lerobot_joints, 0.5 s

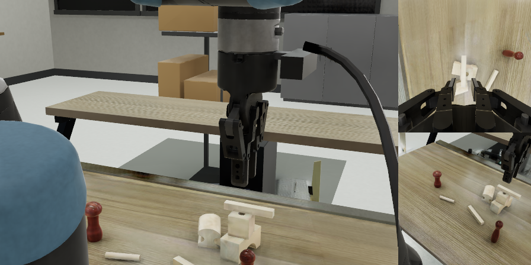R joints -214 -104 138 -124 -90 56, 342 -68 125, 0 0 -100, -100 0 0, 26. Camera -213 -244 343, 88 38 -28, 40 -92 0
{"j1.pos": -214.0, "j2.pos": -103.6, "j3.pos": 138.2, "j4.pos": -124.3, "j5.pos": -89.8, "j6.pos": 56.0, "grip.pos": 31}

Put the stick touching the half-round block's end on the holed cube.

{"j1.pos": -212.1, "j2.pos": -106.5, "j3.pos": 143.8, "j4.pos": -127.1, "j5.pos": -89.8, "j6.pos": 66.9, "grip.pos": 31}
